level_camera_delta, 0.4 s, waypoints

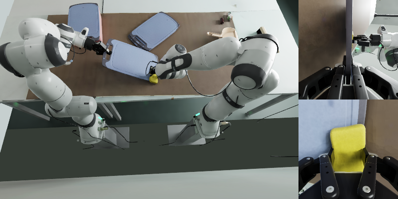R 46 1015 572, -38 92 4, 92 38 -10, 51. L -258 901 685, 89 40 -19, 40 -91 -5, 9. Camera 1041, 1 93 36, 100 -1 0

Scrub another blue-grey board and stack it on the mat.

R537467515500500499460 L500483499500500500492
